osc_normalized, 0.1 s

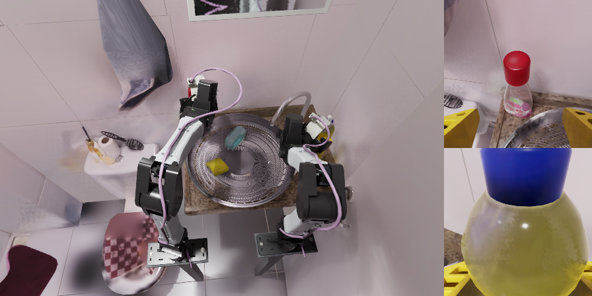R 336 -374 179, 35 -89 -28, -92 -38 7, 54. L 481 85 257, 84 17 -52, 18 -98 -2, 74. Camera -171 36 930, 54 -3 -84, -8 -100 -1

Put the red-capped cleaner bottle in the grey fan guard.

[0.003, 0.001, 0.005, -0.003, -0.002, 0.005, 0.01, 0.000, 0.000, 0.000, 0.000, 0.000, 0.000, -0.57]
